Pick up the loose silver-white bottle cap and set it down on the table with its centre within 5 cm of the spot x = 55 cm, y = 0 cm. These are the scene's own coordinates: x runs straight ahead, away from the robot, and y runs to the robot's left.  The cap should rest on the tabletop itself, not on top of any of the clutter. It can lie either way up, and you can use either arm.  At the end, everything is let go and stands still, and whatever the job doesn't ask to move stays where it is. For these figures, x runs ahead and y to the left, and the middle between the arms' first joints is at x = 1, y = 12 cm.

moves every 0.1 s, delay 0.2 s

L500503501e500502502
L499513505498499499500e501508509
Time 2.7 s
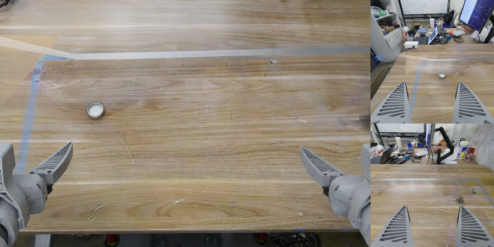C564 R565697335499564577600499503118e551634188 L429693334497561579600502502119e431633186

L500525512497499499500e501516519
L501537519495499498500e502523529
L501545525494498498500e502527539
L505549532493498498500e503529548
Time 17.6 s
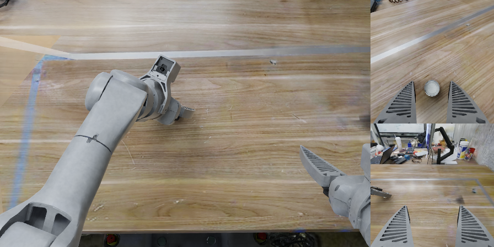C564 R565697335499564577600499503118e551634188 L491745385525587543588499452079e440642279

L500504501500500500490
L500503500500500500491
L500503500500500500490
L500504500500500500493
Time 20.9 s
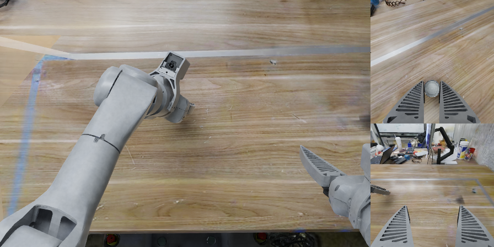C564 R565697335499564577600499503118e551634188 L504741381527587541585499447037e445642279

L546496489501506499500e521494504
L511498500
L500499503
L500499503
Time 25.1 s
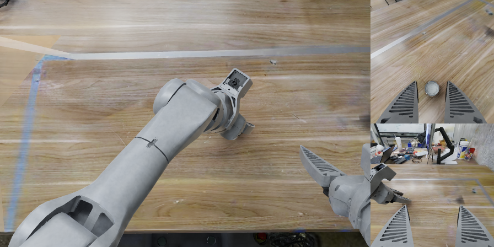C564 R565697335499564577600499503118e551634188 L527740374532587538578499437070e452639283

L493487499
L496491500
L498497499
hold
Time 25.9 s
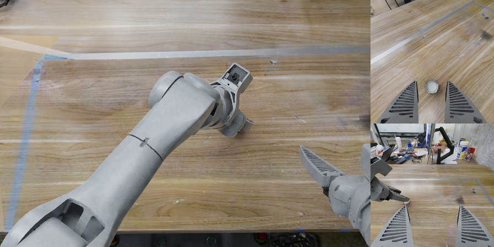C564 R565697335499564577600499503118e551634188 L527735373532587538578499437070e450640282

hold
hold
hold
hold
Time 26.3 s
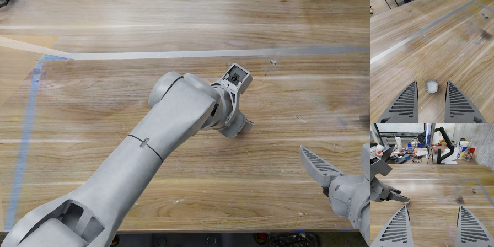C564 R565697335499564577600499503118e551634188 L527735373532587538578499437070e450640282

hold
hold
hold
hold
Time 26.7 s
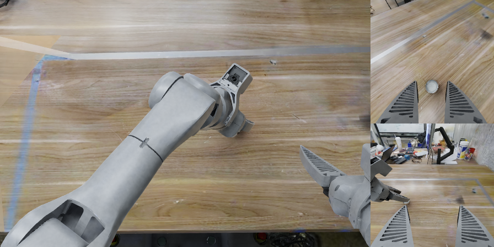C564 R565697335499564577600499503118e551634188 L527735373532587538578499437070e450640282

hold
hold
hold
hold
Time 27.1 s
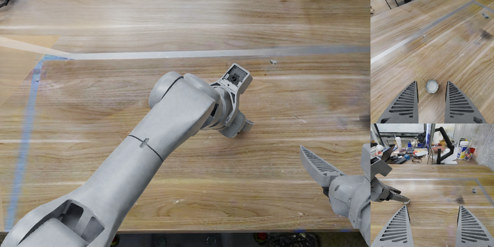C564 R565697335499564577600499503118e551634188 L527735373532587538578499437070e450640282

done
